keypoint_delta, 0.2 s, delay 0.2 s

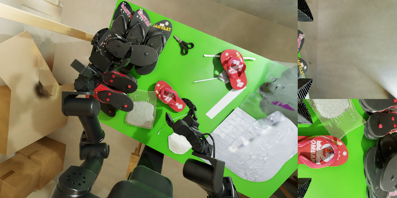R -7 695 -201, -47 77 43, 68 0 74, 100. L -215 555 107, 59 24 77, 79 0 -61, 105. Camera 781, -19 95 -24, 98 20 0

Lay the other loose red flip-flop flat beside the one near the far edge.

R499530499497500496503500503
